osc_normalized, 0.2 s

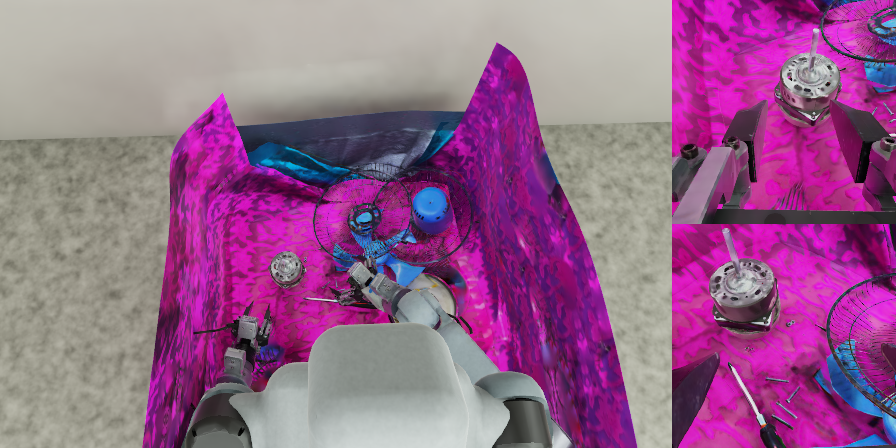R 360 24 181, 48 57 -66, 78 -63 2, 101. L 270 233 215, 82 -17 -55, -20 -98 0, 40. Camera 36 47 1583, 31 -1 -95, -3 -100 0

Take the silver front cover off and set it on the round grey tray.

[0.044, 0.170, -0.047, -0.019, 0.025, 0.141, -1.00, -0.002, 0.003, -0.001, 0.000, 0.000, 0.000, 0.21]
